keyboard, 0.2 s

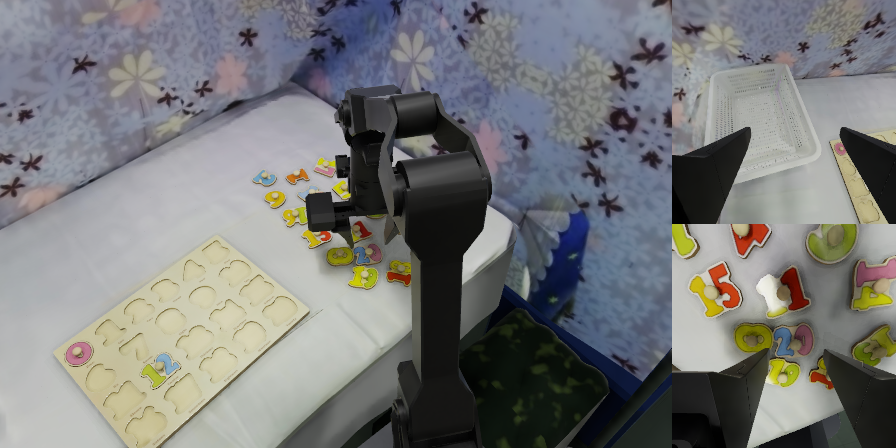R 35 658 555, 0 100 -3, 99 1 11, 49. L -485 409 236, -45 64 62, 80 -1 60, 86. Camera 698, -2 74 67, 100 3 0

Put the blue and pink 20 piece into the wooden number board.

R> a1 f4 x23
